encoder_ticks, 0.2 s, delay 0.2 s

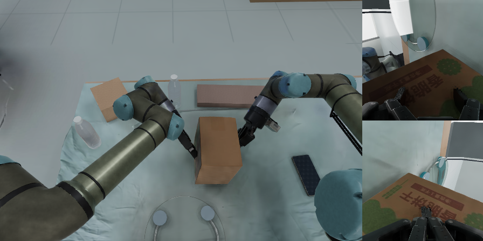R joints 88 -46 63 -53 -57 -91, 558 -193 154, -66 56 -50, -60 0 80, 0. L joints 55 -39 57 -85 -148 50, 554 -50 148, -65 -57 -50, 60 1 -80, 74. Camera 221 10 887, 54 -1 -84, -3 -100 0
3045,1523,2762,1440,1396,1015,0,2673,1608,2692,1078,365,2621,74

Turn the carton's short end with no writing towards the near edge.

3047,1522,2761,1441,1401,1015,0,2672,1607,2691,1076,362,2621,74
